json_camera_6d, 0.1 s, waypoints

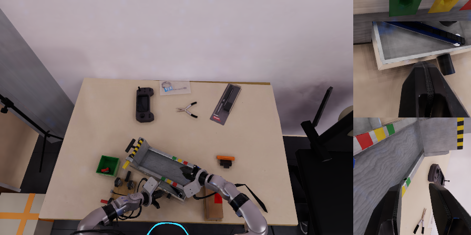R 29 232 961, -73 -10 68, -35 -80 -49, 30. L -63 347 1033, 69 3 73, 67 37 -64, 0. Camera 1099, -1 -48 -88
{"right": {"position": [0.029, 0.232, 0.961], "rotation": [-0.590, 0.594, -0.546, -0.351, -0.798, -0.489], "gripper": 0.030}, "left": {"position": [-0.063, 0.347, 1.033], "rotation": [0.286, -0.929, -0.235, 0.669, 0.370, -0.645], "gripper": 0.000}}

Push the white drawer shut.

{"right": {"position": [0.029, 0.232, 0.961], "rotation": [-0.592, 0.600, -0.539, -0.356, -0.794, -0.493], "gripper": 0.030}, "left": {"position": [-0.058, 0.330, 1.038], "rotation": [0.266, -0.932, -0.246, 0.664, 0.363, -0.654], "gripper": 0.000}}
